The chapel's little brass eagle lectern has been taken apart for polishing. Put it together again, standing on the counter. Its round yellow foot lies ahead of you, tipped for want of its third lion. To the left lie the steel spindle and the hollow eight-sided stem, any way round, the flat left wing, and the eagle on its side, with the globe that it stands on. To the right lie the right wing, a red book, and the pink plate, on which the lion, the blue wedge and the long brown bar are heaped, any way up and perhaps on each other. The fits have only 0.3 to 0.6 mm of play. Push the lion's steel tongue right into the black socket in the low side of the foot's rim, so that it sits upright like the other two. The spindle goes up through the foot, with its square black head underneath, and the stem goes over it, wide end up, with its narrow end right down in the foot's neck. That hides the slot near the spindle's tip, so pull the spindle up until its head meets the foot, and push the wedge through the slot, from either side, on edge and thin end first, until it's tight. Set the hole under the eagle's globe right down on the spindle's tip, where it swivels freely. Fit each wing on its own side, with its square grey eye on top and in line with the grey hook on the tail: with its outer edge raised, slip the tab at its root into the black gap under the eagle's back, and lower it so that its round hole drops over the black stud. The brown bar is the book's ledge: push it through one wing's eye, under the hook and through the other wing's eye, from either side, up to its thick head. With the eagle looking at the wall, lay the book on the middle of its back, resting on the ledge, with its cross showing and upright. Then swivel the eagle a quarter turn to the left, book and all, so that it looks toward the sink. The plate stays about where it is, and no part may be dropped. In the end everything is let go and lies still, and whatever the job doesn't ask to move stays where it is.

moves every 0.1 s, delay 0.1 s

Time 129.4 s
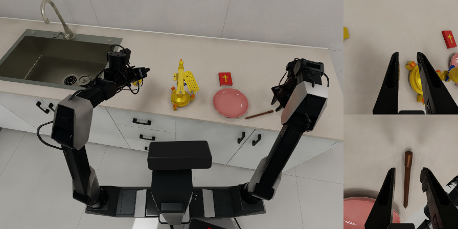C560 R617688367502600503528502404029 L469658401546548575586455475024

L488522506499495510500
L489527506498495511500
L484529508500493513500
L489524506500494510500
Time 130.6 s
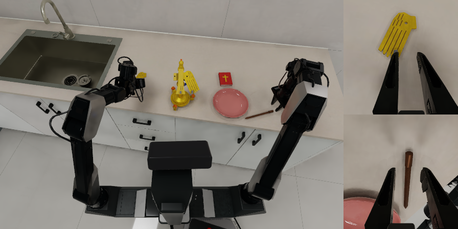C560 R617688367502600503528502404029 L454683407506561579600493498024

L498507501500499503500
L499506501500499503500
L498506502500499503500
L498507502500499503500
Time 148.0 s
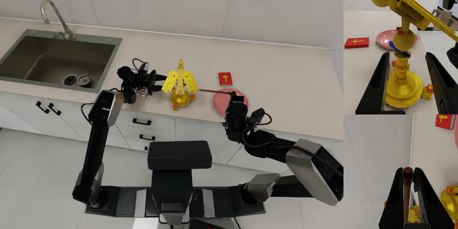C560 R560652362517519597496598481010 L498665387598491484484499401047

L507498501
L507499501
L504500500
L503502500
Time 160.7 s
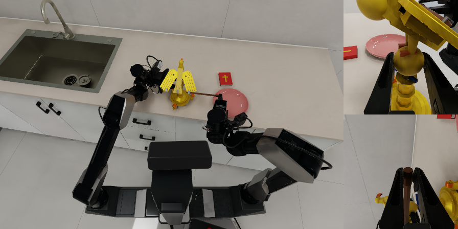C560 R548658364523512596499599487010 L510665386595491471471500404036

R500500500500500500491 L503499497
R500500500500500500491 L503500497
L504500497
R498500501 L503499498
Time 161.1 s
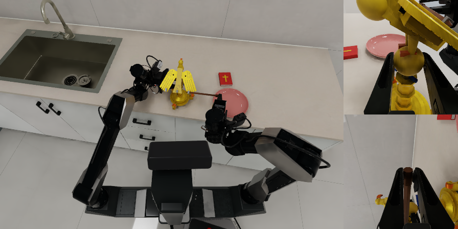C560 R548657364525512596499599488010 L510665386595491471471500404036

R498500501 L503499497
R499500500 L502500497
R501500500 L502500498
R504500499 L503500498
R508500498 L503500498
R510499498 L502500498
R511499498
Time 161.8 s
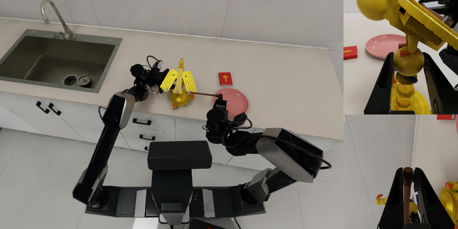C560 R549658363523512596499599487010 L511665385595491471471500404036

R508499498
R508499498
R508499498 L498500502
R505500499 L497500502
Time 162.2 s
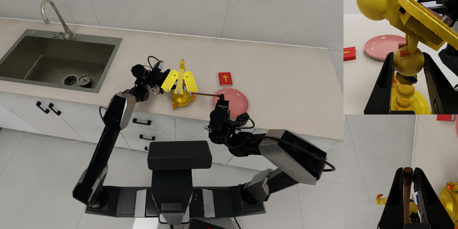C560 R550658363522513597499599487010 L512665385595491470470500405036

R501500499 L497500502
R499500500 L498500502
R499500500 L498500502
L498500502
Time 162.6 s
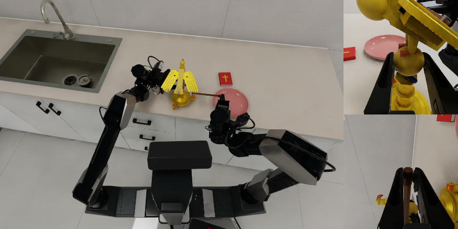C560 R550657363523512597499599488010 L511665385595491470470500405036

hold
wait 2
R501500500499501500491
R501500499497502500491
R501499499497502500491
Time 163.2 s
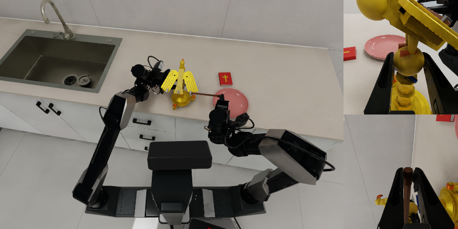C560 R550658363524514596498599486011 L511665385595491470470500405036

R500499499497501500491
R498499500
R496499501
R494500501
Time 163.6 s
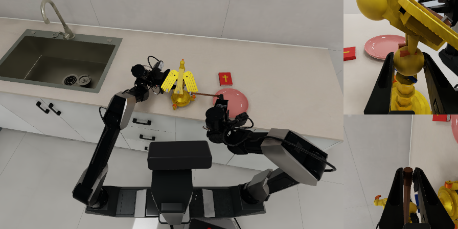C560 R549657363525516596499599483011 L511665385595491470470500405036

R496501501
R495501501
R494501501
R493501502
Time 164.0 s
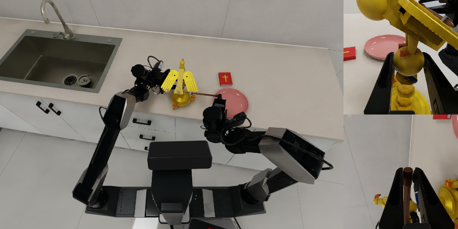C560 R547657363525516595498599483011 L511665385595491470470500405036

R493501502
R493501502
R493501502
R493501502
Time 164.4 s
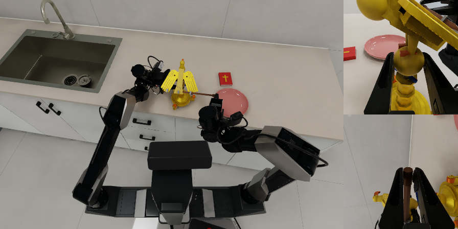C560 R544658364525516596499599483011 L511665385595491470470500405036

R493501501
R493501501
R493501502
R493501502
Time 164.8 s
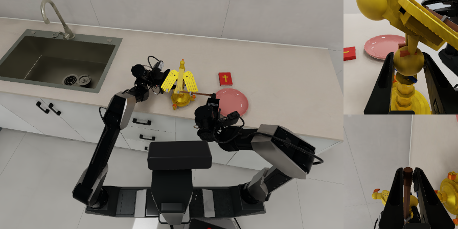C560 R541658364525516596498599483011 L511665385595491470470500405036

R493501502
R493501502
R493501502
R493501502
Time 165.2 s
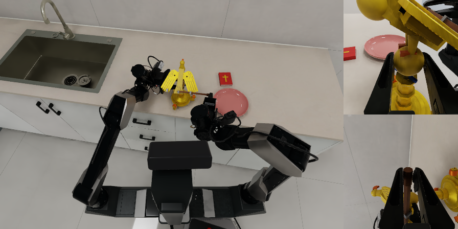C560 R539658365525516595499599484011 L511665385595491470470500405036

R491501502
R492501502
R493501502
R493501502
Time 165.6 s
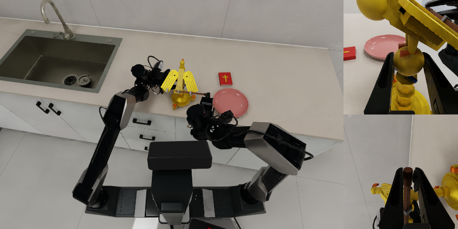C560 R536658365525516595499599484011 L511665385595491470470500405036

R492501502
R491501502
R491501502
R491501502
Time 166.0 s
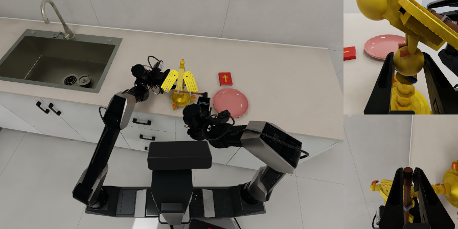C560 R533658366526516595499599484011 L511665385595491470470500405036

R492501502
R492501502
R493501502
R492501502
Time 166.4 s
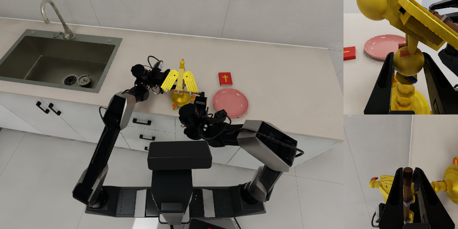C560 R531658366526516595499599484011 L511665385595491470470500405036

R492501502
R491501502
R492501502
R492501502
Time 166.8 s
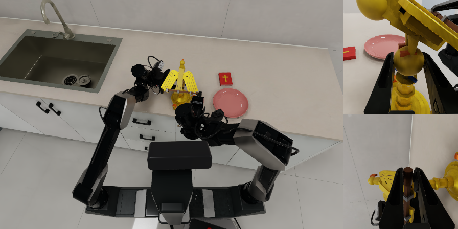C560 R528658367526516595499599484011 L511665385595491470470500405036

R492501502
R491501503
R492501502
R492502502
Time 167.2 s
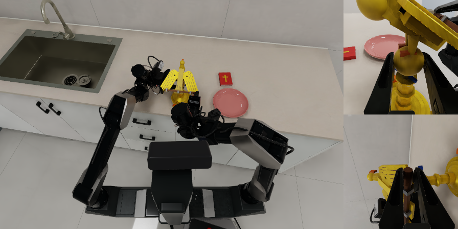C560 R525658367526516595499599484011 L511665385595491470470500405036

R492501502
R492501503
R494501502
R496501501
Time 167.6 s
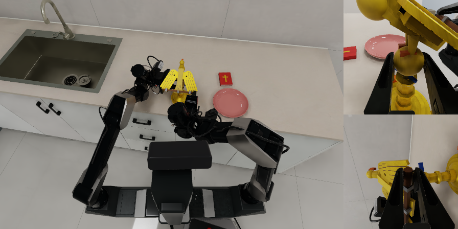C560 R523658368526516595499599484011 L511665386595491471471500404036

R497501500
R498501501
R497501500
R497501500
R498501500
R498501500
R498501500
R498501500
R499501500
R501501500
R501501500500499500514
R500501500499499500508
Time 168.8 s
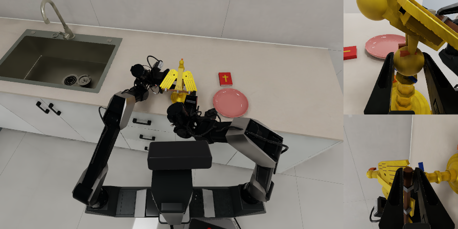C560 R523658368526516595499599484012 L511665386595491471471500404036

R500500500499500500505
hold
R504499499
R503499499
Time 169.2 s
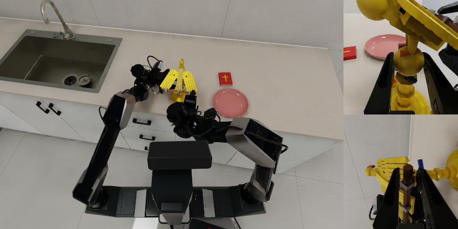C560 R522658368524517596498599483018 L511665385595491470470500404036

R503500499
R502500500
R501499496
R499499493
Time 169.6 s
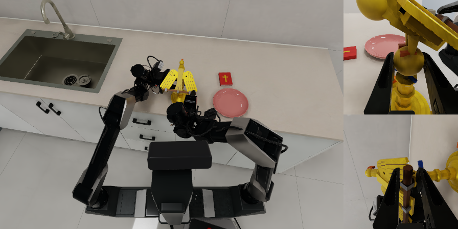C560 R522658368526517595499599483018 L511665385595491470470500404036

R497497488500499499500
R496495485
R502495491498496496500
R507496500496494491500
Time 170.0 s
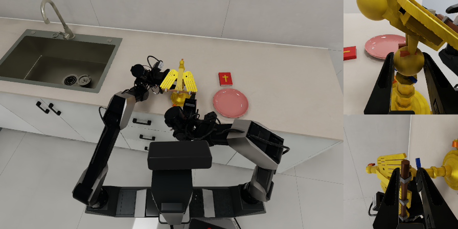C560 R521658363524517596503598482018 L511665385595491470470500404036

R516497512495492488500
R522498519494492487500
R527498522493492487540
R526498522493492486540
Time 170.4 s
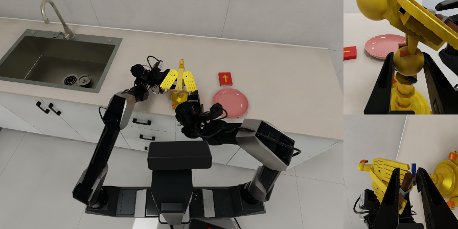C560 R527657369515521597525594475031 L511665385595491470470500404036

R526500523494492485540
R526504523494492485530
R526510523493492485518
R526514522493492485507
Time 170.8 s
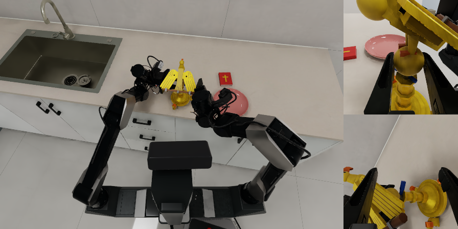C560 R535659379507527596549583473079 L511665385595491470470500404036

R526517522493492485500
R526520523493492485500
R526521523493492485500
R525523523492492484500
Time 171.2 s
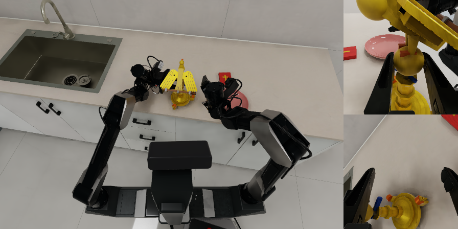C560 R544665387501534594570567475080 L511665385595491470470500404036

R525523523492492484500
R525522524492491485500
R525521524492491485500
R525521524492492485500
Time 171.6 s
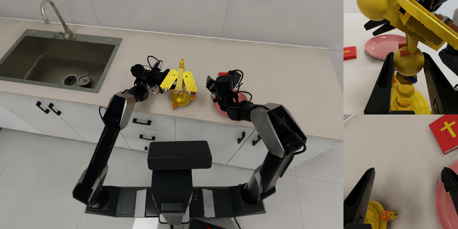C560 R552673396497543590586547480080 L511665385595491470470500404036

R524521524493492485500
R524522524493492484500
R524522523492492485500
R521519521493493487500
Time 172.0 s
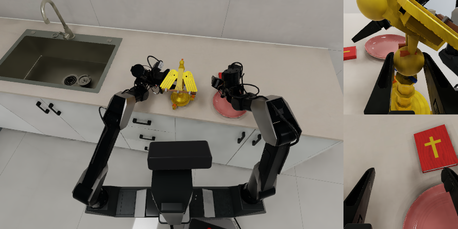C560 R560680405497551586596524489080 L511665385595491470470500404036

R516514516495495491500
R512512513496496493500
R511510511496496493500
R510509510497496494500
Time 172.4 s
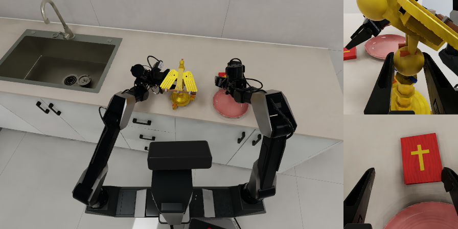C560 R565685410498556583599511495080 L511665385595491470470500404036

R508508508497497496500
R506507506498498497500
R504505505498498497500
R504505505498498497500
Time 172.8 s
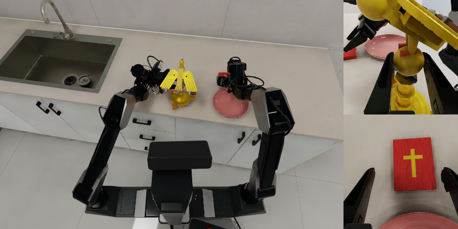C560 R567687413499559581600505498080 L511665385595491470470500404036

R505505505499498497500
R506506505498498497500
R505505504498498498500
R502502503
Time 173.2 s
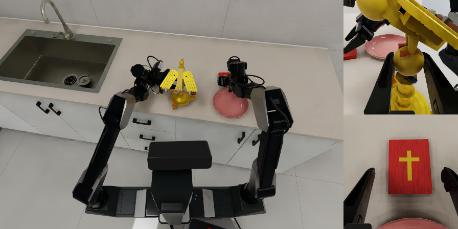C560 R569688414499560580600501500080 L511665385595491470470500404036

R501501502
hold
hold
hold
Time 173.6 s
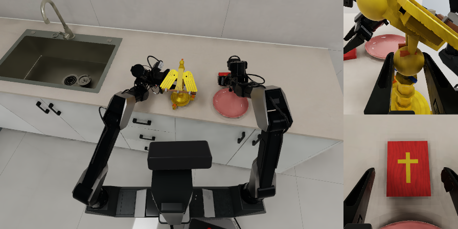C560 R569688415499560580600501500080 L511665385595491470470500404036

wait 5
R500504501
R500507502
R500511504
R501512504
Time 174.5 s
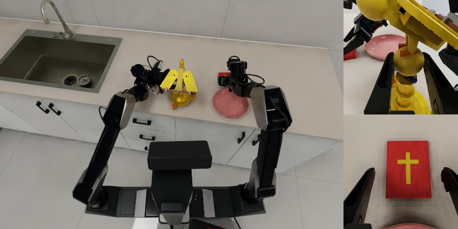C560 R569690416499560580600501501080 L511665385595491470470500404036

R501513503
R500509502
R500507502
R500507503
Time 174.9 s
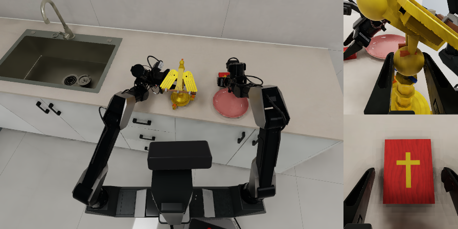C560 R569694417499561579600501501080 L511665385595491470470500404036

R500508503
R500507503
R500506502
R500503501
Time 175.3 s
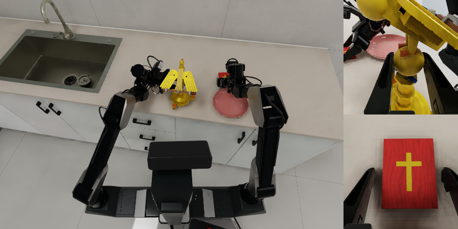C560 R569696418499561579600501501080 L511665385595491470470500404036

hold
R500500500500500500460
R500500500500500500460
R500500500500500500460
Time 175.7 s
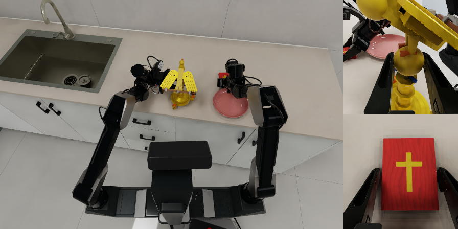C560 R569696418499561579600501501062 L511665385595491471470500404036

R500500500500500500460
R500500500500500500460
R500500500500500500460
hold
